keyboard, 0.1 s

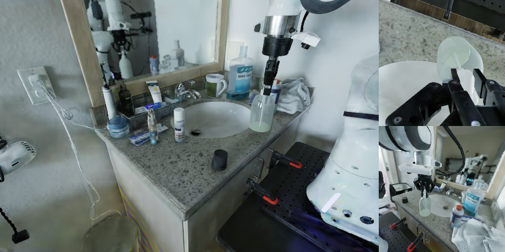R 261 211 597, 2 100 1, -46 2 -89, 25. Camera 379, -1 50 87, 100 1 0

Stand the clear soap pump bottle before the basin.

> f3 x24
